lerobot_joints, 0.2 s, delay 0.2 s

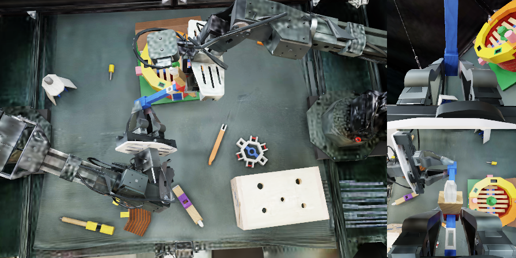R joints -12 0 -7 11 73 -17, 47 -27 291, -10 42 -90, 99 10 -7, 22. L joints -23 31 -3 63 116 106, 27 77 214, 97 21 -16, 1 -62 -79, 17. Camera -191 -26 901, 23 -2 -97, -5 -100 0
{"right_j1.pos": -12.3, "right_j2.pos": 0.0, "right_j3.pos": -7.3, "right_j4.pos": 11.5, "right_j5.pos": 73.3, "right_j6.pos": -17.0, "right_grip.pos": 34, "left_j1.pos": -23.4, "left_j2.pos": 30.9, "left_j3.pos": -3.3, "left_j4.pos": 62.8, "left_j5.pos": 116.0, "left_j6.pos": 105.8, "left_grip.pos": 27}

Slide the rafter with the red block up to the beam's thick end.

{"right_j1.pos": -11.3, "right_j2.pos": 3.8, "right_j3.pos": -12.6, "right_j4.pos": 9.7, "right_j5.pos": 78.1, "right_j6.pos": -15.3, "right_grip.pos": 0, "left_j1.pos": -23.4, "left_j2.pos": 30.9, "left_j3.pos": -3.3, "left_j4.pos": 62.8, "left_j5.pos": 115.9, "left_j6.pos": 105.6, "left_grip.pos": 0}
